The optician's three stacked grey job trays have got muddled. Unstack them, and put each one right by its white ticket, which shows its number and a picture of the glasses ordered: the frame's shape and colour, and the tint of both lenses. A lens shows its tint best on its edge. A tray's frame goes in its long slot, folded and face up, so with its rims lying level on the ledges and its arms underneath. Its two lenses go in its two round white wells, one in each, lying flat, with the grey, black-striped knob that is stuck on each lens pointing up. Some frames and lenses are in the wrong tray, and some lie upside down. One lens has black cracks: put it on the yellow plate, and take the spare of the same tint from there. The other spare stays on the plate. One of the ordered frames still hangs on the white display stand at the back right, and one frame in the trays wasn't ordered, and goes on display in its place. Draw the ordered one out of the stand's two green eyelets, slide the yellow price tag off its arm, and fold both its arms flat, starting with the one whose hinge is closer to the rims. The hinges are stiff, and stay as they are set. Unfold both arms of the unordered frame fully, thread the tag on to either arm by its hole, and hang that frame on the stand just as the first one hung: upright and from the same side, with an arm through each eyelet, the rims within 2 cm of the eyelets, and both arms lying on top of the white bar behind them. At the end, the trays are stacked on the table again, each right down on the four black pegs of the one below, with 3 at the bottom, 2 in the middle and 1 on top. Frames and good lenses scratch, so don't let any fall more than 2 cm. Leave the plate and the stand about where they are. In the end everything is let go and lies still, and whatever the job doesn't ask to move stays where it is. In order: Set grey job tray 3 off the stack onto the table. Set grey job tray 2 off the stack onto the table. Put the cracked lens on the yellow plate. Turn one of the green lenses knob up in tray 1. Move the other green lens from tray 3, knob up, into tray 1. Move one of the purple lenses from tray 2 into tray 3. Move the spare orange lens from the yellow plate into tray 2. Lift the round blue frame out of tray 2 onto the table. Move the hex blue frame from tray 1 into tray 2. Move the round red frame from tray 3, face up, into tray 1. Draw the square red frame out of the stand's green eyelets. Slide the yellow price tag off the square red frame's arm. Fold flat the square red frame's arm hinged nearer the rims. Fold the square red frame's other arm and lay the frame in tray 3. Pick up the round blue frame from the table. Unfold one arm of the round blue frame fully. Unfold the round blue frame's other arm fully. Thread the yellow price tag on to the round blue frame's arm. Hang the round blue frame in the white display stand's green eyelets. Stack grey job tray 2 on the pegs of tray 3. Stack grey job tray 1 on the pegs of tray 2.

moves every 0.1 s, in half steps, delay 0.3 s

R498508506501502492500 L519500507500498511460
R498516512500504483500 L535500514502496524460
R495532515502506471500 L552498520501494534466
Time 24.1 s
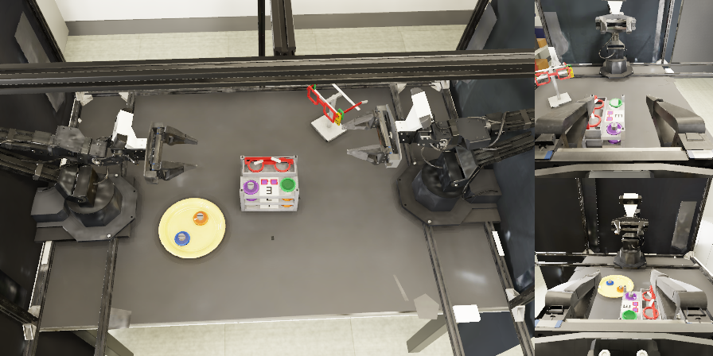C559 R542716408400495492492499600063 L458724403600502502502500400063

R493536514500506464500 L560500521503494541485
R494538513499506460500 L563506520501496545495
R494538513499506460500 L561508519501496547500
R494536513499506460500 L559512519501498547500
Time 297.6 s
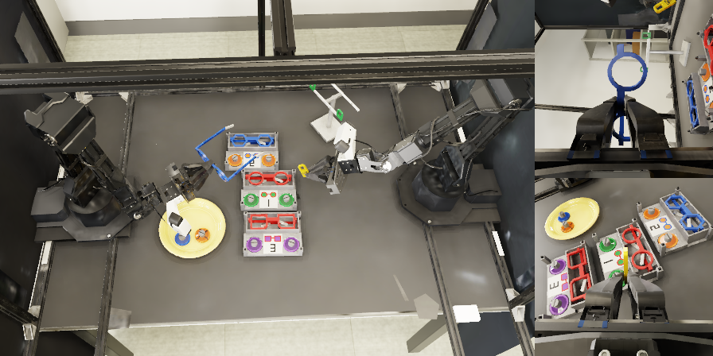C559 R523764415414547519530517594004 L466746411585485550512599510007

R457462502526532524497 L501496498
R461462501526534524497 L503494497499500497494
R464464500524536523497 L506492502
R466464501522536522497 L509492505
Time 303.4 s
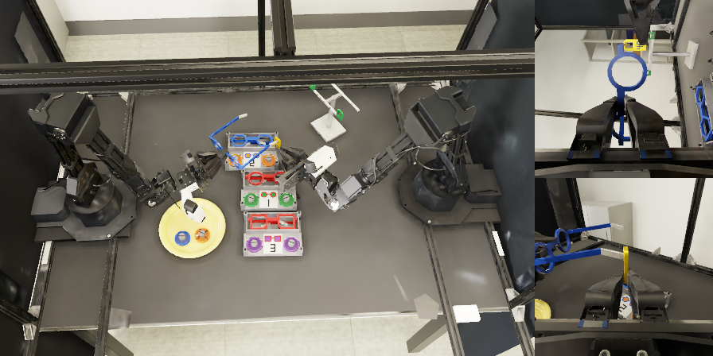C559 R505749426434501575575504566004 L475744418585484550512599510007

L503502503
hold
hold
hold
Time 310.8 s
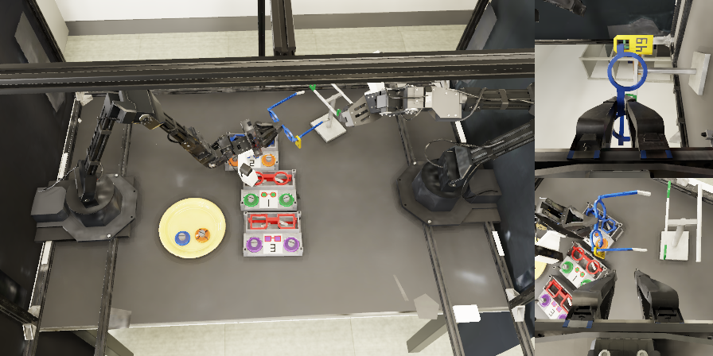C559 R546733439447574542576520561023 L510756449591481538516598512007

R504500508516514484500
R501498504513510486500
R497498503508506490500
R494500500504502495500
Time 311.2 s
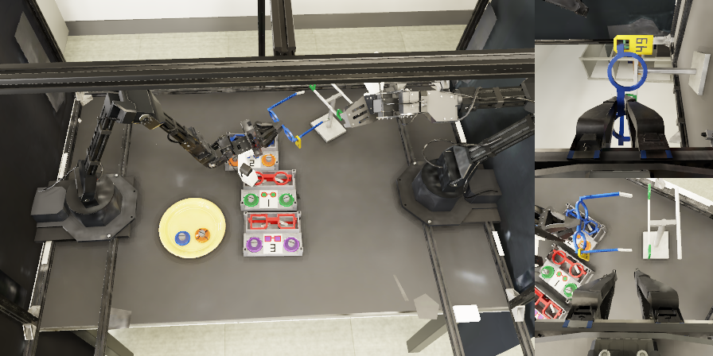C559 R549733441458575552582507556023 L510756449591481538516598512007

R490500499
R491500497
R490502499
R490500499
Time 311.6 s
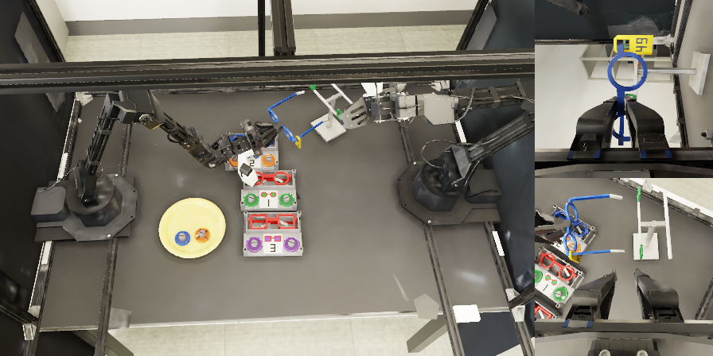C559 R550733442463574556584501553023 L510756449591481538516598512007

R492500497
R496500499
hold
hold
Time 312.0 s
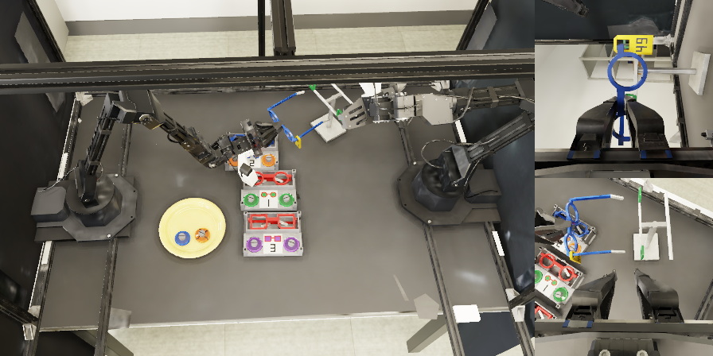C559 R549733442464574556584501554023 L510756449591481538516598512007

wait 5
R496490488497490501500
R494478475495478502500
R489472460494466500500
R485472452492458499500
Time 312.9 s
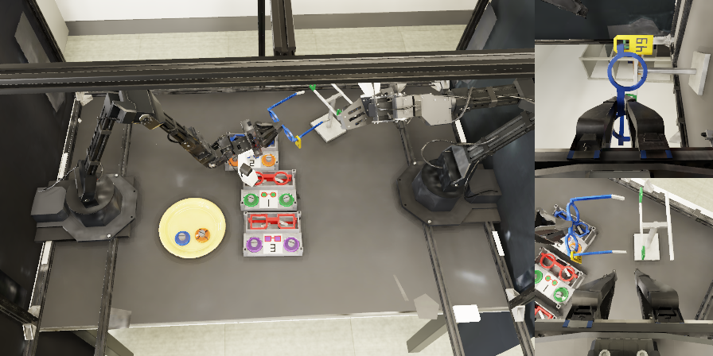C559 R548733441463574556584501554023 L510756449591481538516598512007

R484478448492454497500
R484482448492454497500
R484484448494454498500 L497498490500502500494
R482488447494456498500 L496494482500504500494
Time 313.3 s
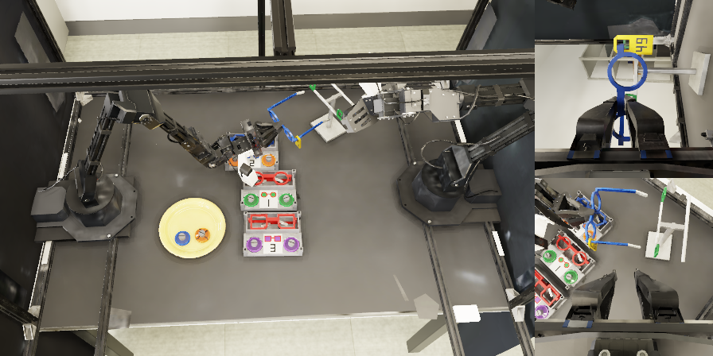C559 R546729435454577545571501570023 L510756449591481538516598512007

R480496447497456497500 L488492473499508502494
R479504446498454495500 L483488464499512502494
R479506444497454497500 L470484447499518502494
R481508445497454497500 L458486437499520504494
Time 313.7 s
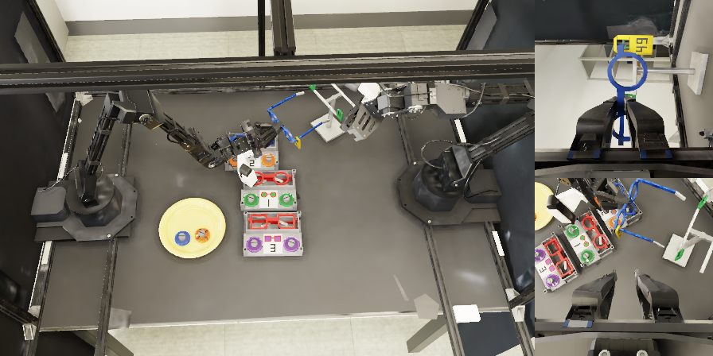C559 R544727426446579529549501587023 L509757449591482537515598512007

R485516446498454495500 L457484430499524504494
R486520444498454495500 L454484431497524501494
R486522450497460497500 L453486433497524503494
R488522456497466497500 L452488430499524504494
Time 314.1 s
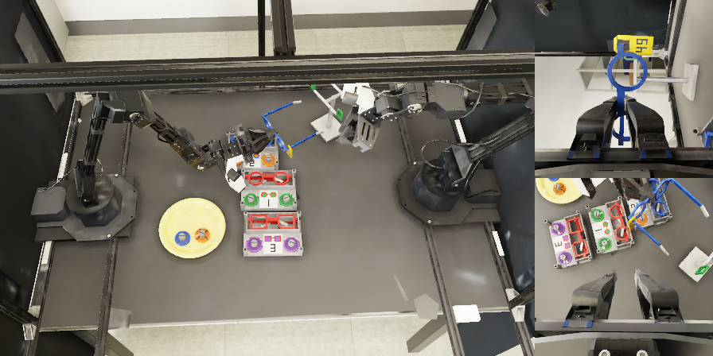C559 R541728418443581513522499598023 L504756440595484528513599509007

R493514470496480499500 L454488431499524504494
R497506484497492501500 L455492429498524506494
R499502491 L452492430498524506494
R500502494 L452492430498524506494
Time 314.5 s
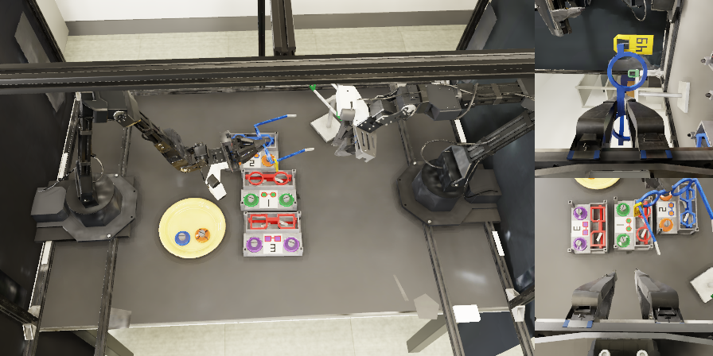C559 R538731410442582500499499600023 L497753430598487515512599506007

R501502496 L467496450498516506494
R501504496 L471500456498514506494
R501502496 L472500458498514506494
R501502496 L472500458499514504494
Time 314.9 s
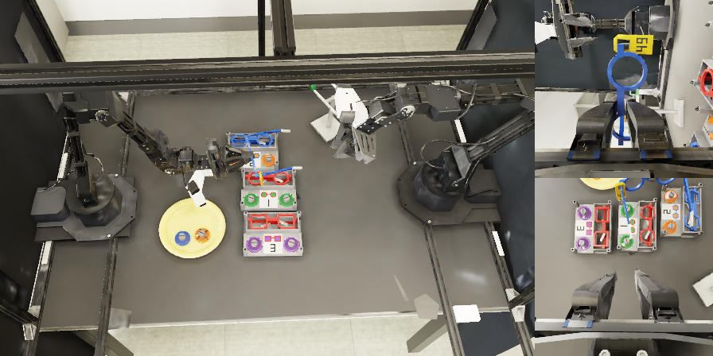C559 R537731409442582499497499600023 L490751419599489502511599504007

R501502496 L476502466499512504494
R501504498 L483504475499508504494
R503504497 L484506478499506504494
R503504499 L486506480499506504494
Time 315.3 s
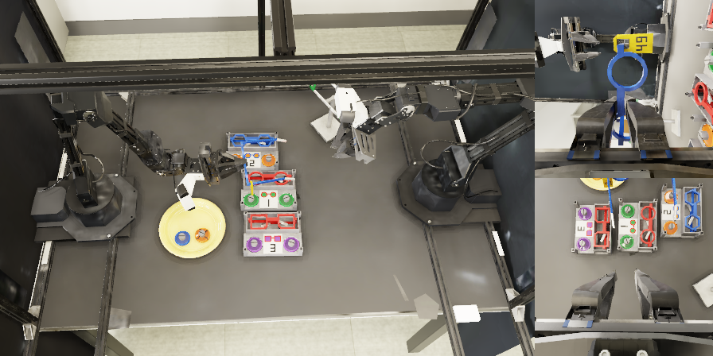C559 R537731409442581499497500600023 L486750412599491494509600502007

L486504478499506504494
L486504480499506504494
L486506480499506504494
L486506480499506504494
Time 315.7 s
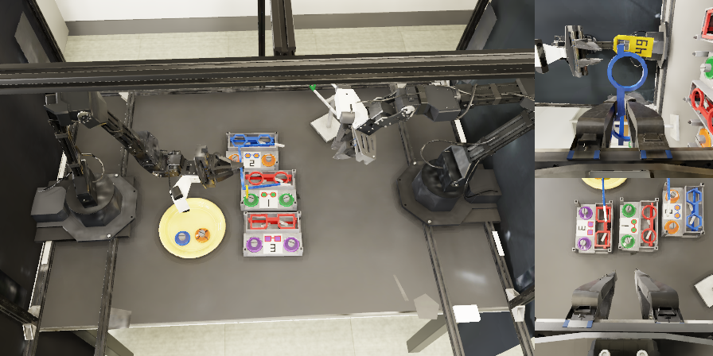C559 R537731409442582498497500600023 L484750410599491491509600502007

L488506485499506504494
L492508487
L494508494
L495508496
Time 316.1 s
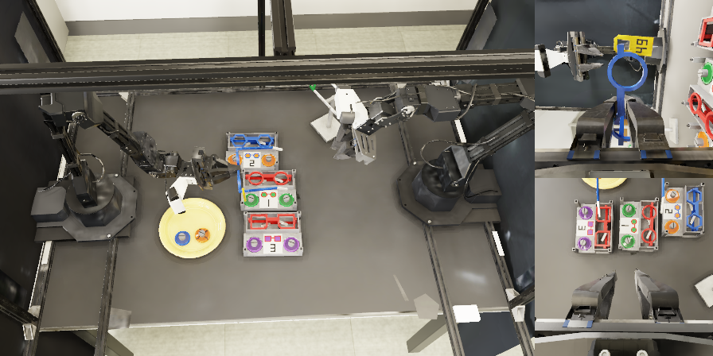C559 R537731409442582498497500600023 L482749407599492488508600501007

L494508498
L496508499
L496506499
L498504499
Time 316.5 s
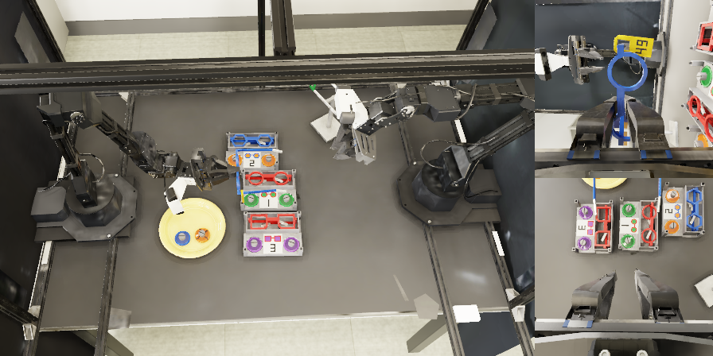C559 R537731409442582498497500600023 L482749406599492487508600501007

hold
hold
hold
hold
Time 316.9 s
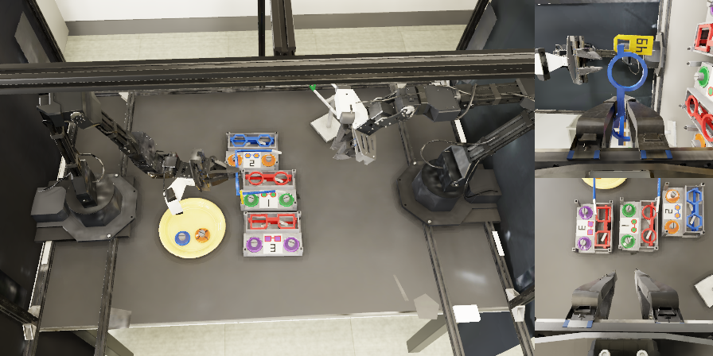C559 R537731409442582498497500600023 L481750406599493487507600501007

hold
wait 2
R473496512502502494477
R444492521501504490477
R450490521501504492489
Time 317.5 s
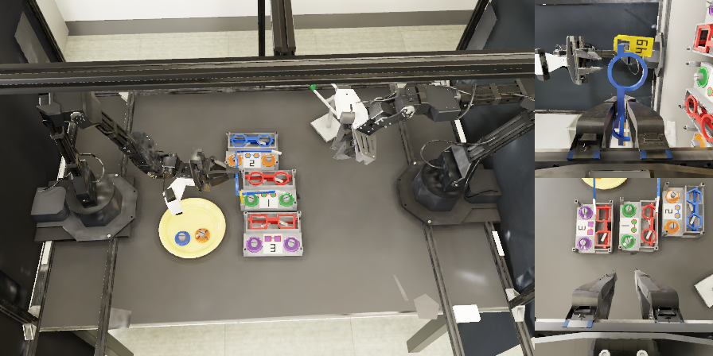C559 R537731409442581498497500600023 L481750406599493486507600501007

R444492521501504492500
R431496521500502489500
R423496522500502489500
R419502525500502489500
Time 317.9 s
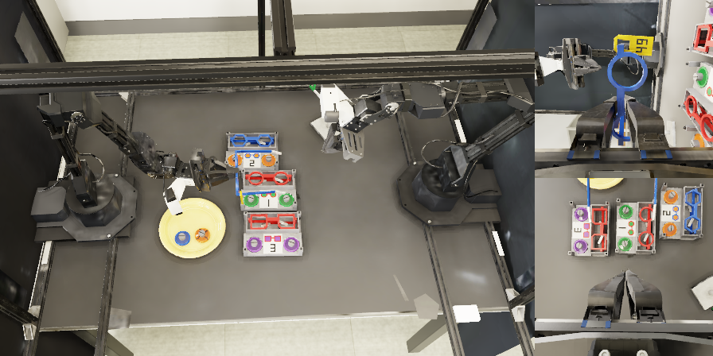C559 R531732410447585499497499600000 L481750406599493486507600501007

R418504522500502489500
R423508522500502489500
R423510522499502491500
R426512523501500492500
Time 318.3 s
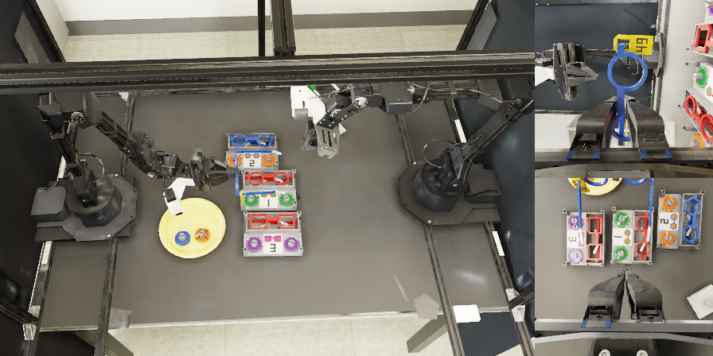C559 R518733413454589499496499600000 L481750406599493486507600501007

R436510520500500494500
R452502517499500496500
R461500516
R467498516500500500500
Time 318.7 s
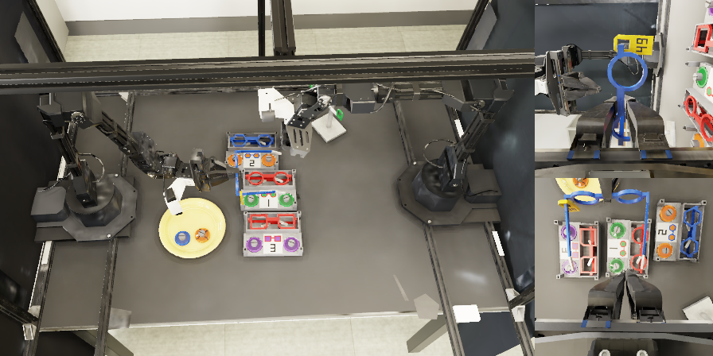C559 R505738416461592499495499600000 L481750406599493486507600501007

R471498515500500500500
R475496512
R477492511500502500500
R481492512
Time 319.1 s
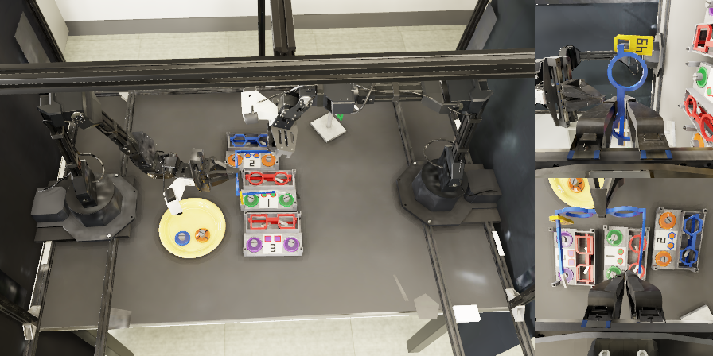C559 R499741417464593498494500600000 L481750406599493486507600501007

R485488512
R492486506499500502500
R496486499
R497484497499498504500
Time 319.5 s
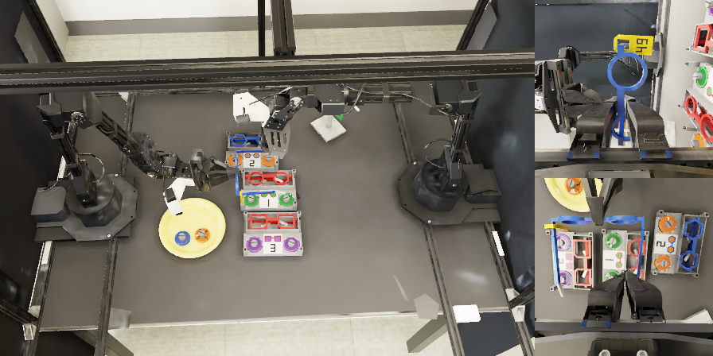C559 R496743418466594498494500600000 L481750406599493486507600501007

R496484499
R497484501
R497484501
R497484501
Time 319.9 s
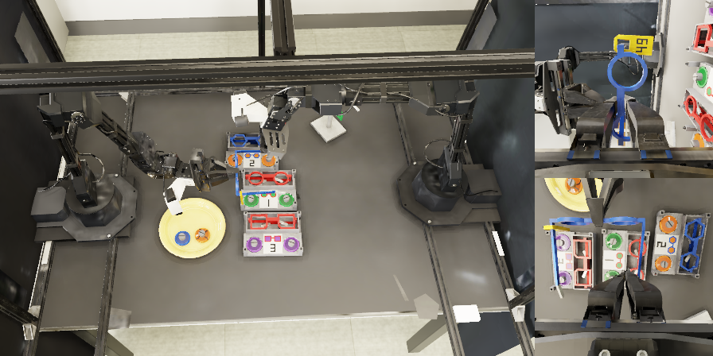C559 R495744417467594498493500600000 L481750406599493486507600501007

R499484502
R497484503
R497484501
R499486502
R501490503
R502494501
R502496501
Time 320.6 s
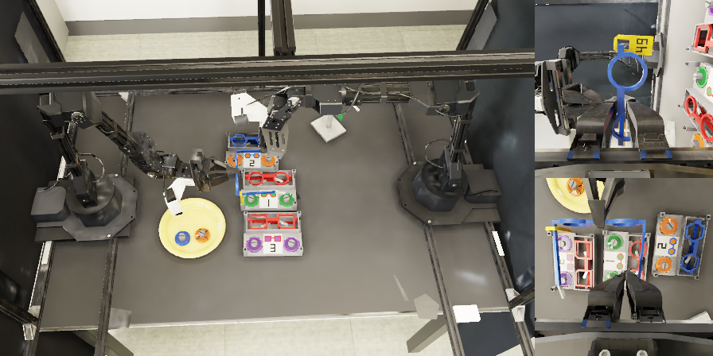C559 R495743417466594497493501600000 L481750406599493486507600501007

hold
hold
hold
R503518503501502498500
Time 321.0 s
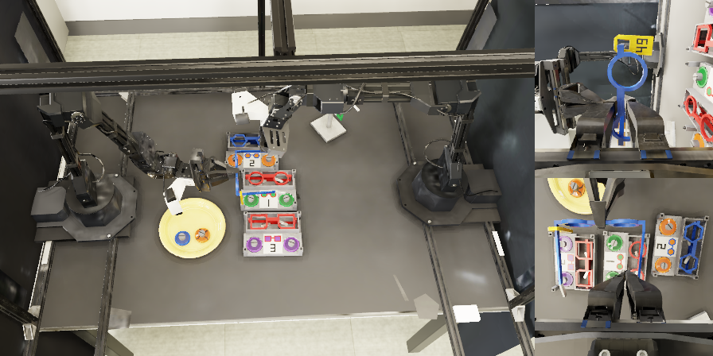C559 R495742417466594497493500600000 L481750406599493486507600501007

R508536503501502496500
R509554505
R507560505
R505548504
R506546506
R506548508
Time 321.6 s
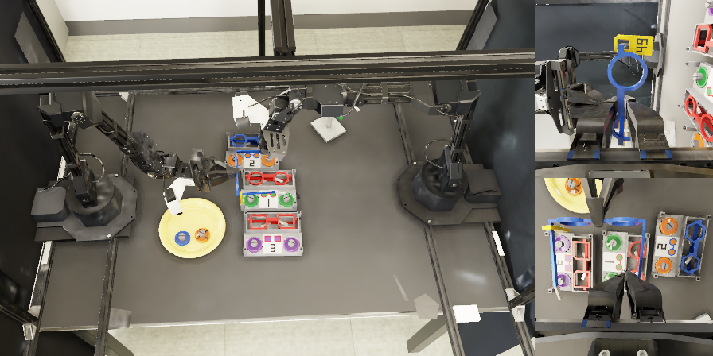C559 R495746417465594498493500600000 L481750406599493486507600501007

R507546509500502494500
R507538515500502494500
R509532518500500494500
R506528519500500494500
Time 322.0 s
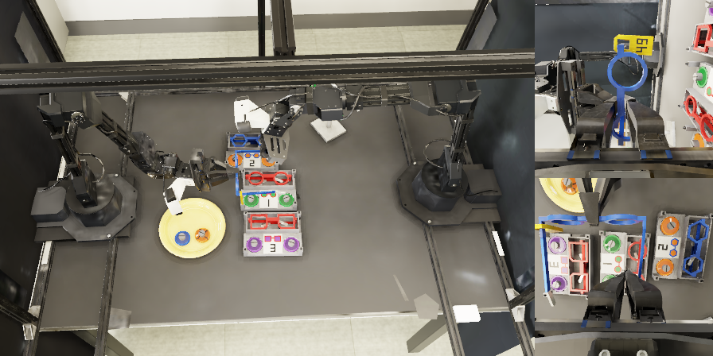C559 R495750418464593498494500600000 L481750406599493486507600501007

R507528517498502493500
R505524517500502494500
R502518513499502496500
R497514508501500498500
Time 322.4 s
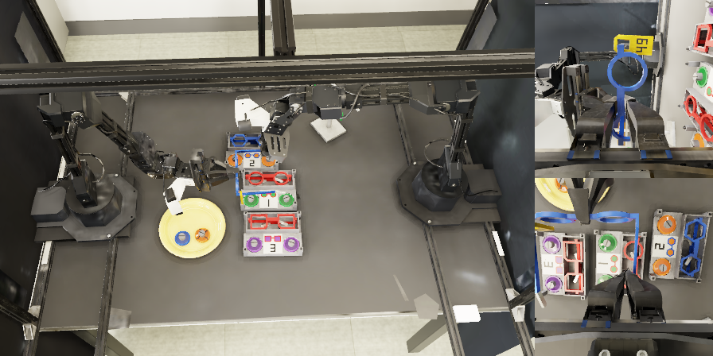C559 R495751420465593498494500600000 L481750406599493487507600501007

R497514508
R498514506
R500514506
R498514506
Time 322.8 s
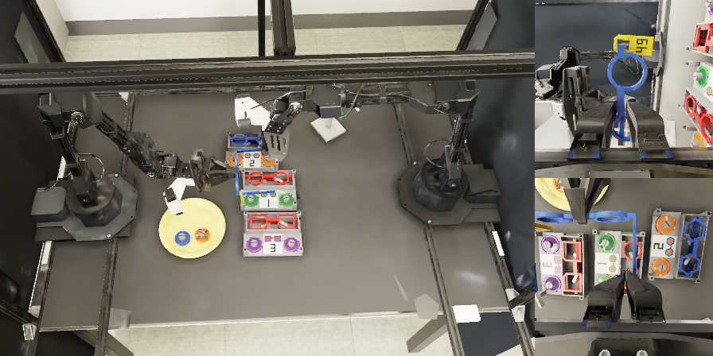C559 R495751421465593498494500600000 L481750406599493487507600501007

R500514506
R500514506
R500514506
R501508504
R502506507
R502504507 L499500496
L499500496
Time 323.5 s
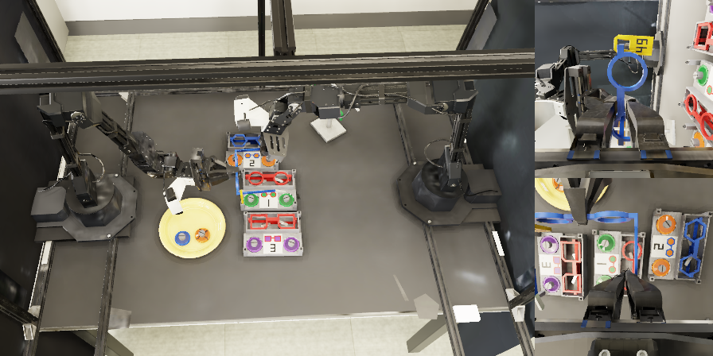C559 R495752421465594498494500600000 L481750406599493487507600501007

hold
hold
L500500494
L499500496
L499500496
L499500496
hold
L499500496
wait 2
R499474491501498503500
R498446482501496504500
R515428486502506505500
R532422488505514504500
R549428498506526506500 L500500506
R561440500508534507500 L500500513
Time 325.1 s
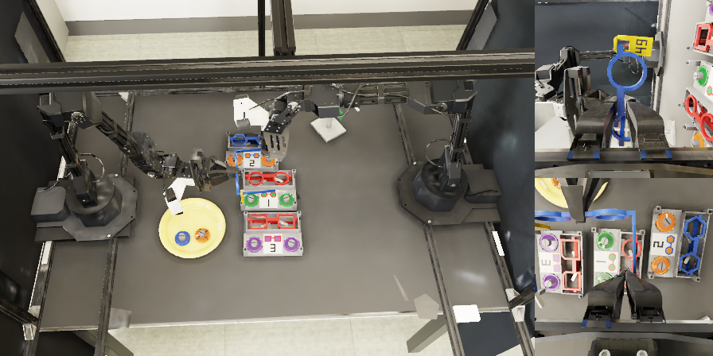C559 R496751422467594498495500600000 L481750406599493487507600501007

R566450504509536510500 L506502519498494499494
R568458505510536508500 L510502525498492499494
R567466509509536510500 L520504541501486498494
R568470511511538510500 L525504551501482496494
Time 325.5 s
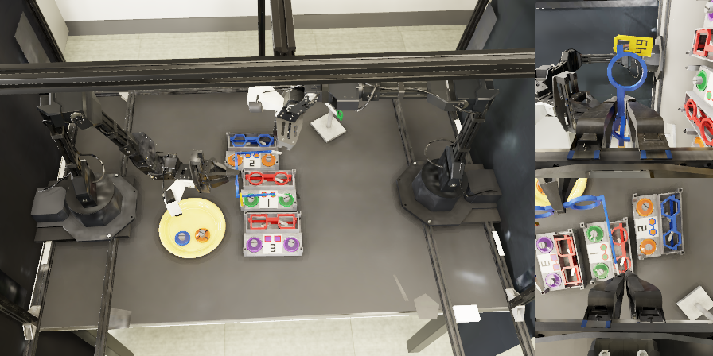C559 R505741426466593509515496599000 L481750404599493485507600501007

R568474511511536512500 L535508565502478494494
R568478511510536514500 L541510578503474492494
R566480510511536517500 L543510583501470492494
R567484513511534517500 L543510583501470492494
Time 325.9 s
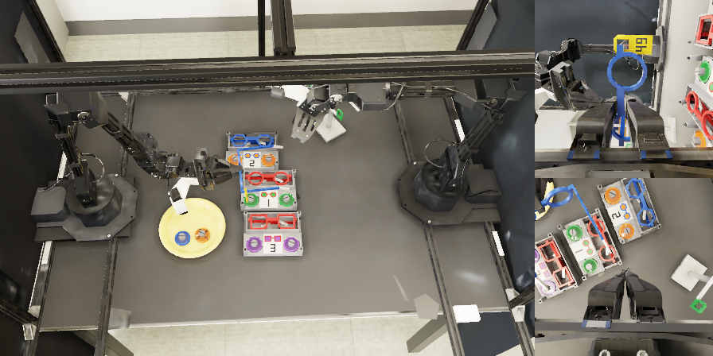C559 R517736431466591524541492591000 L484751409599492491508600502007

R567490513511532517500 L542510580503472492494
R567490515510532518500 L542510580503472492494
R567494513512532521500 L542508580503470492494
R569498514512532521500 L542508580503470492494
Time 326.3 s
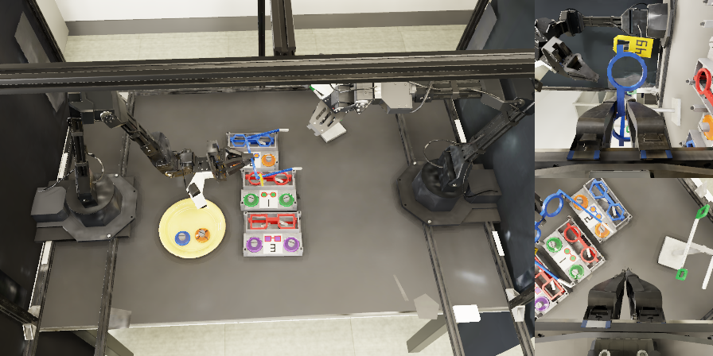C559 R530734436466586538564492576000 L491754421599488506511599505007

R560502510512526519500 L542506580503472491494
R548504508509518516500 L539506577501474492494
R527506501507508509500 L526500558500480494494
R510504495505502504500 L523498548499484496494
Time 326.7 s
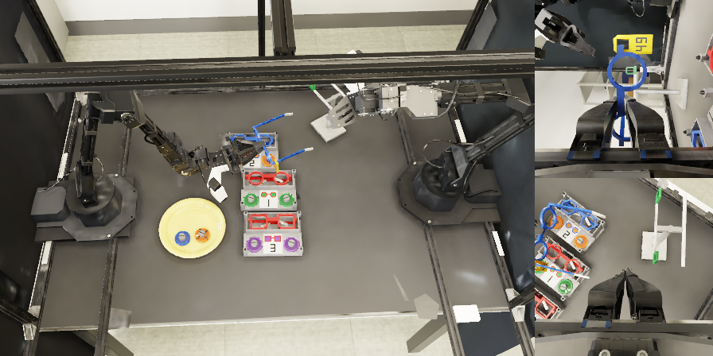C559 R543733441466579551581497559000 L498756433597485521514599509007

R497502490 L523496544501486496494
R494502487 L521498543501488496494
R494502487 L518496538501490496494
R494502487 L516494533501492496494
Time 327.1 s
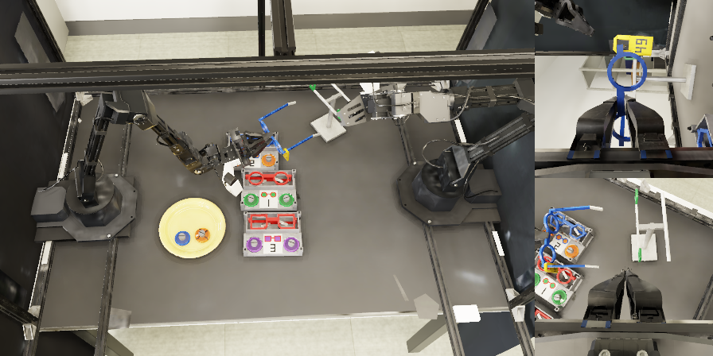C559 R549733443465575557586500552000 L504757441593482531516598511007

R495504490 L515492529501494498494
R498502495 L514490526
L512490525
L510490520
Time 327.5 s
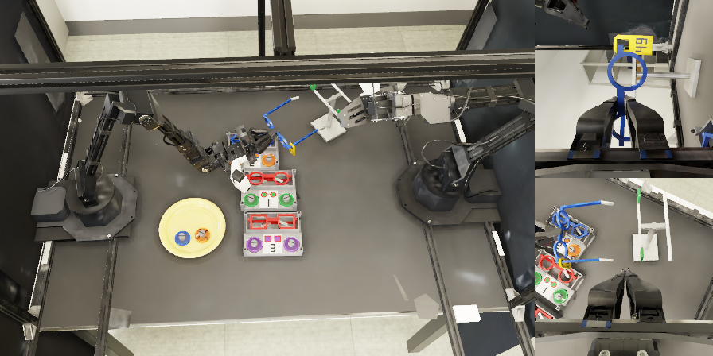C559 R549733442464574557585501553000 L507758445592481534516598512007

L510490520
L510490518
L507490517
L503492516
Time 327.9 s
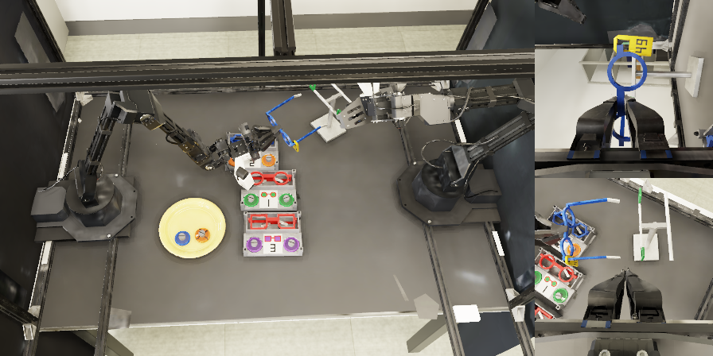C559 R548733442464574557585500553000 L509758447592481535516598512007

L502492513
L499492515
L499492515
L499490515
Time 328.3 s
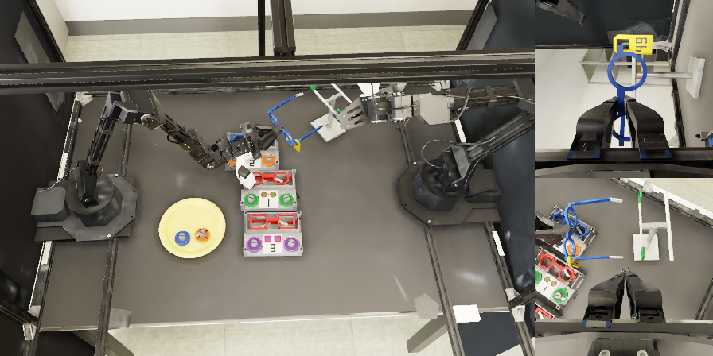C559 R548733442464574557585500553000 L510758447592481535516598512007

L501492509
L502492505
L501494503
L499494502
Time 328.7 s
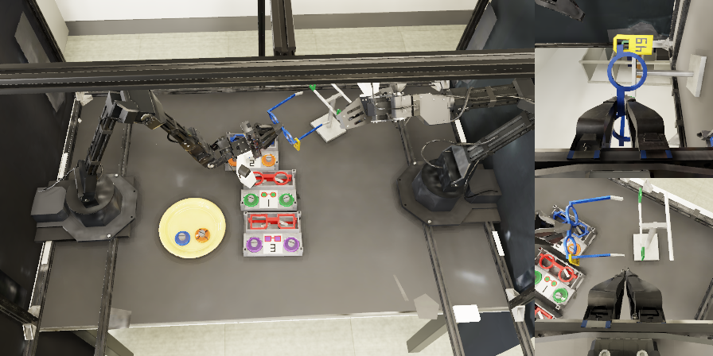C559 R548733442464574557585500553000 L510757449592481535516598512007

hold
L500496500
hold
hold
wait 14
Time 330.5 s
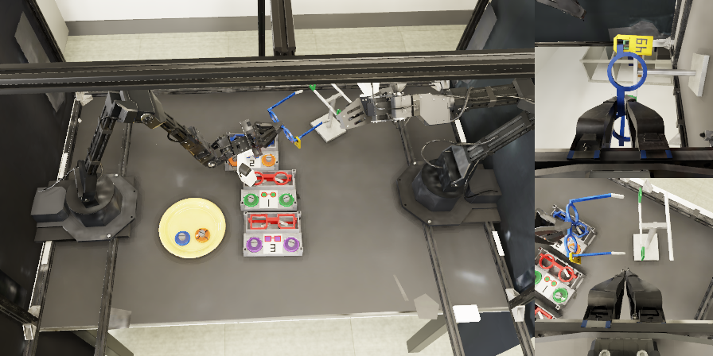C559 R548733442465574557585500553000 L510757449591480536516598512007

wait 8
L507500505
L513498506
L518496510
L518498510
L515500512
L512504513
L512508515
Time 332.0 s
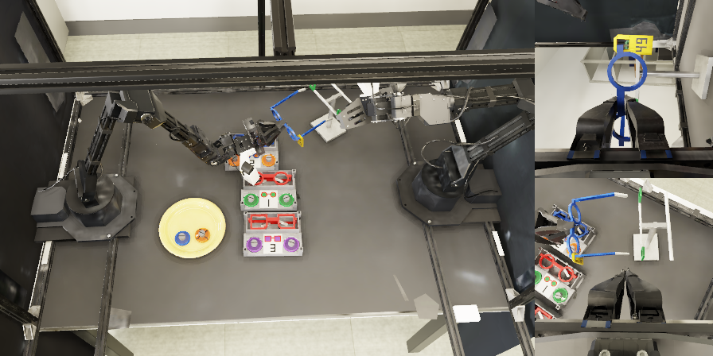C559 R548733442464574557585500553000 L512755450591480535517598512007

L510508514
L511512510
L511510512
L507512511
